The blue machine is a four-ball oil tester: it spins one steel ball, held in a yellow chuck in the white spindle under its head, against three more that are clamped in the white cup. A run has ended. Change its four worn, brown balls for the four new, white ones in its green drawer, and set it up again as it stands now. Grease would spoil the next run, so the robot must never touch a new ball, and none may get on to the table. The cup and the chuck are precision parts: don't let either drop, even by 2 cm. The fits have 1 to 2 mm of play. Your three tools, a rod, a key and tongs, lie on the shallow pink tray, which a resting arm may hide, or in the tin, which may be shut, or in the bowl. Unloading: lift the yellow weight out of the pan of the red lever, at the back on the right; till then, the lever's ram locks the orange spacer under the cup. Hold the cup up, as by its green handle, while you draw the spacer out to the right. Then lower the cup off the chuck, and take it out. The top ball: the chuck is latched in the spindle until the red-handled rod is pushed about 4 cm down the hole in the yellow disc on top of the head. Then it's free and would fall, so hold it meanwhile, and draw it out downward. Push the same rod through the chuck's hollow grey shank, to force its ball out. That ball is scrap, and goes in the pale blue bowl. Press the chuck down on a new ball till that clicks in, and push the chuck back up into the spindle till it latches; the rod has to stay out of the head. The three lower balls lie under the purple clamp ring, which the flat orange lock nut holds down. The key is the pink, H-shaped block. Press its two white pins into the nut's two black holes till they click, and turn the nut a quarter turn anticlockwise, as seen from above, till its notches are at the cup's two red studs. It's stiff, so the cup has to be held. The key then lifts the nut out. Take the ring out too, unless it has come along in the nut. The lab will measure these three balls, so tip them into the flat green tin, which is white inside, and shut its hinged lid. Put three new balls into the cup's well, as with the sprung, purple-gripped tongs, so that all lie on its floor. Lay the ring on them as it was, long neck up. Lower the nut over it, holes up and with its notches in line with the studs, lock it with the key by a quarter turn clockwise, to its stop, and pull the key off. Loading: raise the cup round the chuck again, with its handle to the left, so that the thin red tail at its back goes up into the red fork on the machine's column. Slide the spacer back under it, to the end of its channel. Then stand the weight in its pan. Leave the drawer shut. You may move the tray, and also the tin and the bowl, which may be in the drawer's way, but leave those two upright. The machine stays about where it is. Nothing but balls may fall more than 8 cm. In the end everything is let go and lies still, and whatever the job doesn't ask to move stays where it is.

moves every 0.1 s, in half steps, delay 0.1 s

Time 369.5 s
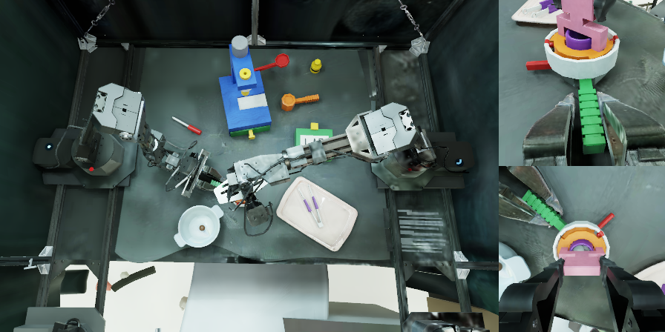C574 R497729296500600501592500540037 L485743301589525462461500408016

R498504499
hold
hold
hold
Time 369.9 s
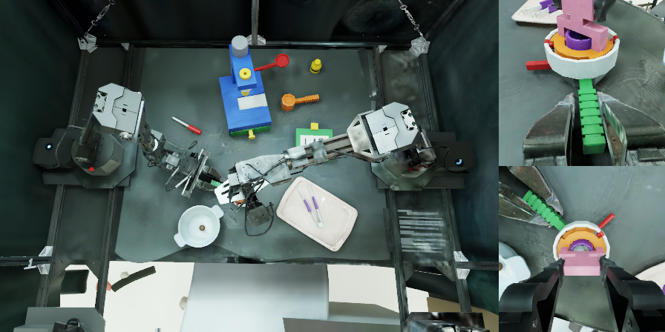C574 R497729296499600501592500540037 L485743301589525462461500408016

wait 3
R498504499499512502490
R498504499501522502490
R498504499501530502490
R500504500500532500490
R499504502500534500490
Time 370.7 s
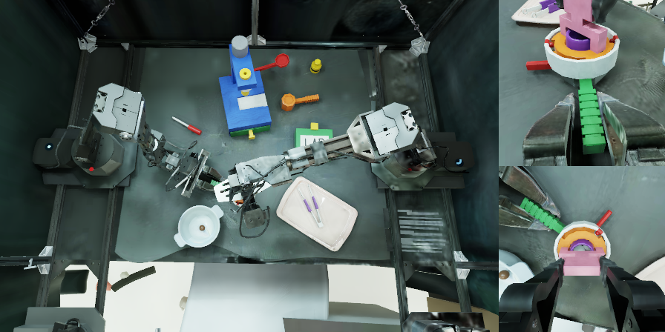C574 R497729296498600502597501524037 L485743301589525462461500408016

R499506502500536500490
R498506499500536500490
R500506500498536499490
R500506500500536500490
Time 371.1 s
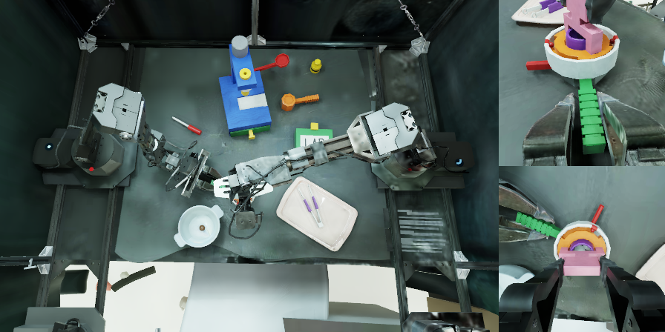C574 R497729296498600502600502501037 L485743301589525462461500408016

R498506499500536500490
R498506499501536498490
R499506498499536498490
R499506498499536498490
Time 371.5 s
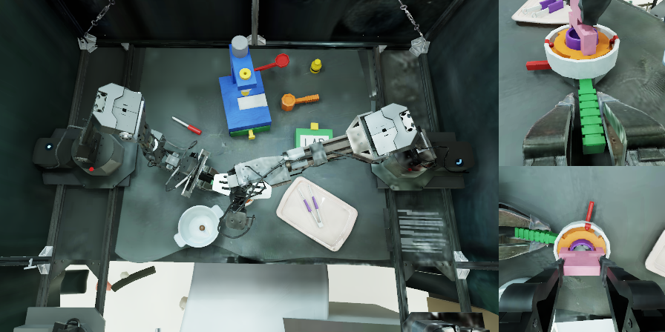C574 R497729296499600503598502478038 L485743301589525462461500408016

R500506500498536499490
R501506498498536499490
R499504498498536499490
R499504498499536498490
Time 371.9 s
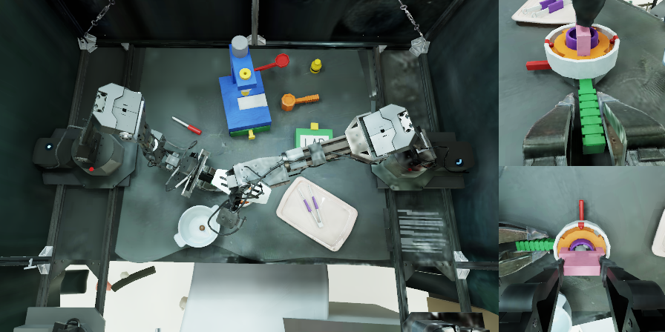C574 R497729296499600503590502456038 L485743301589525462461500408016

R499504498499536498490
R499504498498536499490
R499504498498536499490
R499504498498536499490
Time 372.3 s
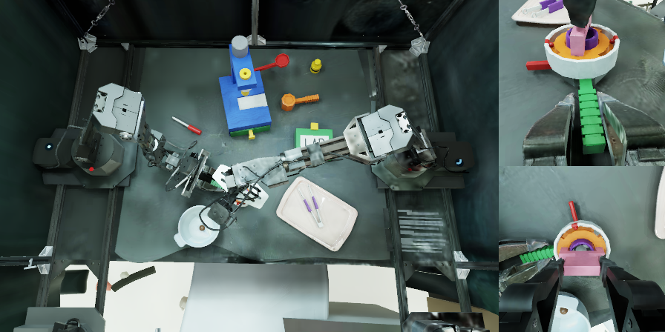C574 R497729296500600503578502437038 L485743301589525462461500408016

R498504499498538499490
R497504497498536499490
R499504498498536499490
R499504496498536499490
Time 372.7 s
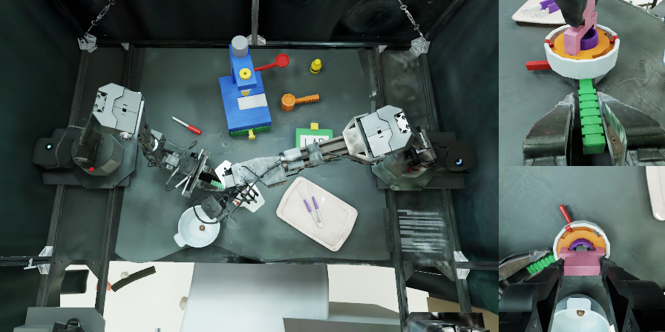C574 R497729296500600503561502421038 L485743301589525462461500408016

R499504496498536499490
R497504497498532499490
R499504496498528499490
R499504498498524499490
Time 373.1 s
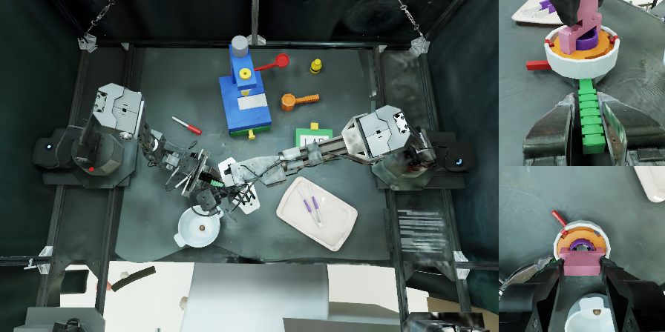C574 R497729296500600502545502411038 L485743301589525462461500408016

R499506498498524499490
R499506498499522498490
R499506498499522498490
R499504498498514499490
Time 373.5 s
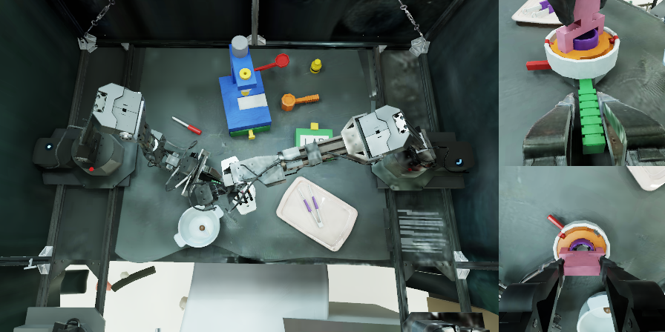C574 R497729296501600502531502405038 L485743301589525462461500408016

R498504499498508499490
R499504498498500499490
R499502496498496499490
R499502498498492499490
R501502498498488499490
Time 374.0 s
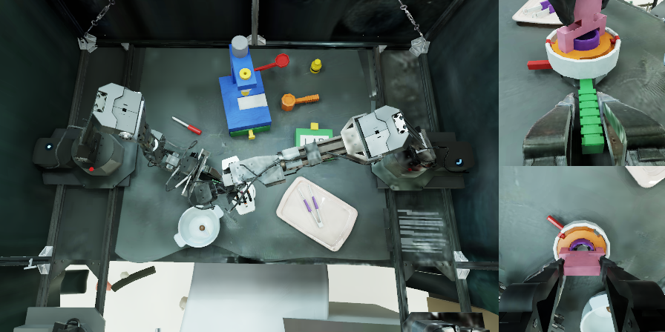C574 R497729296501600502530502405037 L485743301589524462461500408016

R499502498500492500490
hold
hold
hold
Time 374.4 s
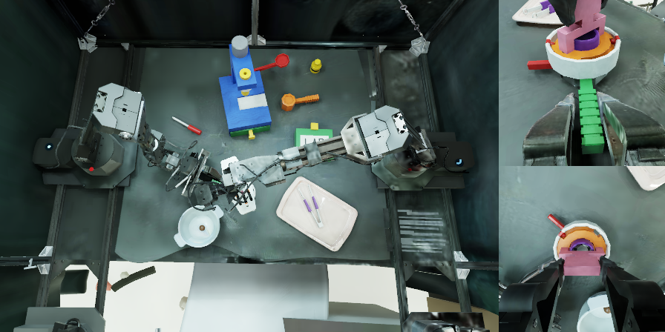C574 R497729296501600502534502406037 L485743301589524462461500408016

hold
hold
R499504498
hold
hold
R499502496
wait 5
R499496498
R499492498
R499486498
R499482498
R497474497
R499468498
R499456498
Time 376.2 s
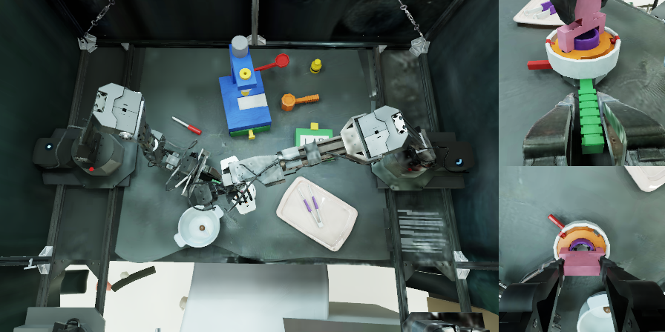C574 R497728296502600502534502406037 L485742301590524463461500408016

R497442497 L499504498
R497450497 L499504498
R493462496498498506490
R489470495498498508490 L501500504
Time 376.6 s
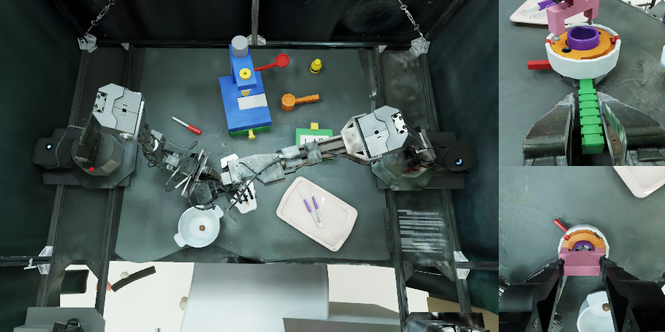C574 R498724296505600503534501406037 L485743300589524462460500408016

R489470495498498508490 L501500504
R490470493498498508490
R489472495498498508490
R491478495498498506490
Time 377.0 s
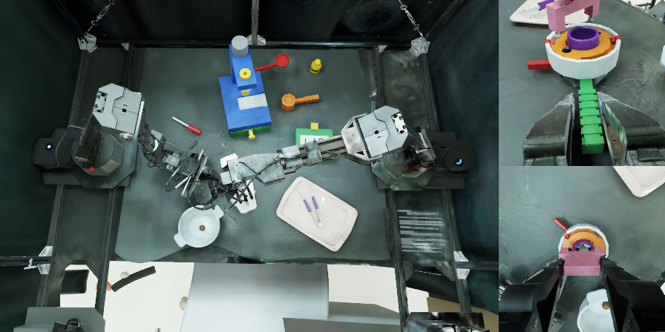C574 R498723296504600503534501406037 L485743300589524462460500408016

R493478496
R496486499
R499492498
R501496498
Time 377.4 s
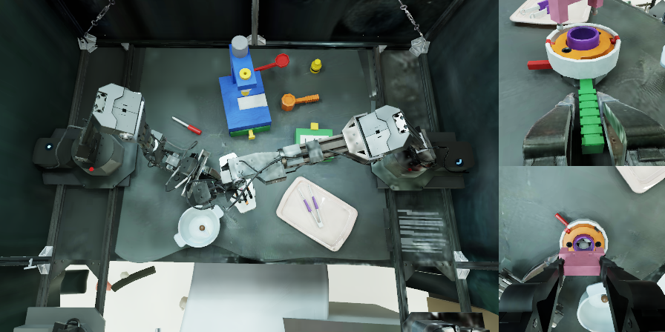C574 R497721296502600502534501406037 L485743300589524462460500408016

hold
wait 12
R496470499496500505490
R493440494491500510490
R493446496493500508490
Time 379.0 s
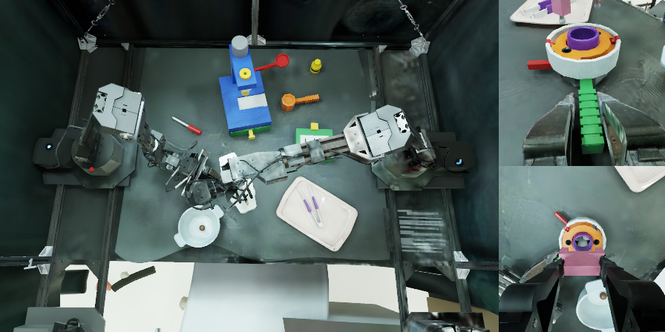C574 R497716295500600500535500406038 L485743300589524462461500408016

R484456491487502517490
R476462489478502525490
R472456483471502533490
R473458486471504535490
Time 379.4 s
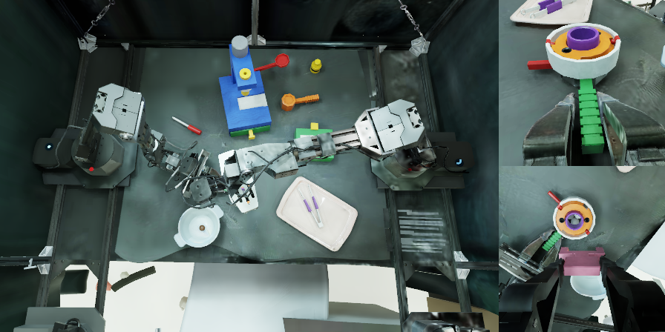C574 R493707290485598488536494407038 L485743300589524462461500408016

R474460488471506533490 L500468500
R475460486471508533490 L500436500
R477462487471510533490 L502412501
R479460487471512533490 L500406500
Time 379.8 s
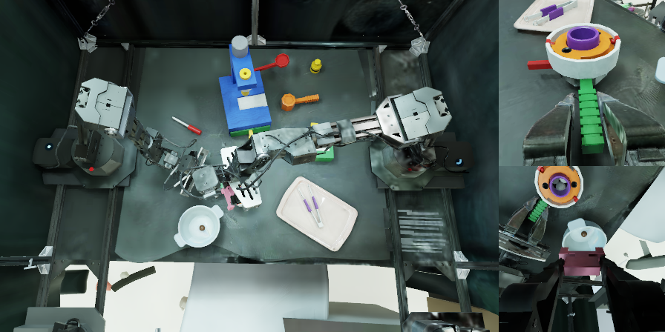C574 R488697286463588472536486408038 L485735301589525462461500408016

R480464490474514532490 L486426525500494500490
R483468495474514530490 L471444548500488500490
R487486500482512520490 L477470547500486500490
R489492507485512516490 L476484553500484500490
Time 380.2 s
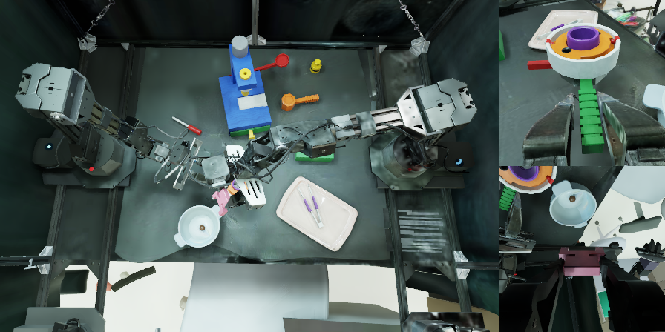C574 R485687282444574462534479408038 L481724306591525467465501406016

R489498507485512516490 L468492559500482500490
R488494507484514518490 L463490575500478500490
R491502510488512511490 L478490554499484498490
R493506510489514509490 L474492551499486498490
